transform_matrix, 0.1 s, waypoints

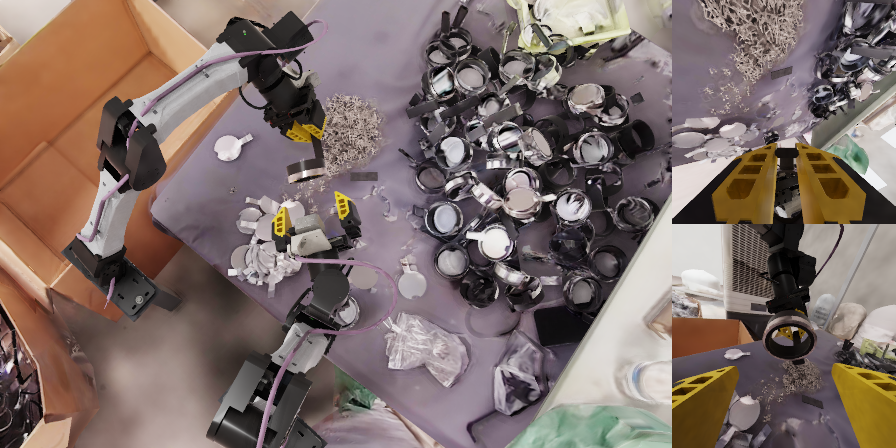R 335 -31 186, 60 80 -2, 77 -57 27, 94. L 444 62 168, 2 -67 -74, 62 -57 54, 17. Camera 134 -259 1240, 19 16 -97, 66 -76 0
right matrix: -0.206 0.772 0.602 0.335 0.181 -0.575 0.798 -0.031 0.962 0.273 -0.021 0.186; gripper: 0.094
left matrix: 0.784 0.621 0.021 0.444 0.470 -0.571 -0.674 0.062 -0.406 0.538 -0.739 0.168; gripper: 0.017

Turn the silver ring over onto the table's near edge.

right matrix: -0.309 0.757 0.576 0.338 0.158 -0.556 0.816 -0.029 0.938 0.343 0.052 0.206
left matrix: 0.745 0.666 -0.035 0.434 0.436 -0.525 -0.731 0.057 -0.505 0.529 -0.682 0.173; gripper: 0.000
